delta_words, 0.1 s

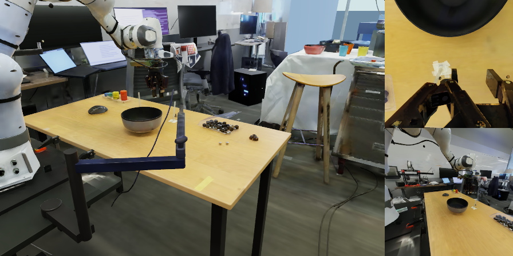R -165 374 1294, 6 99 -13, -77 13 63, 41. Camera 501, 0 39 92, 100 0 0

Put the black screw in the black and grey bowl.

R right 26 down 3 away 26 ccw 6 tipleft 5 close 1
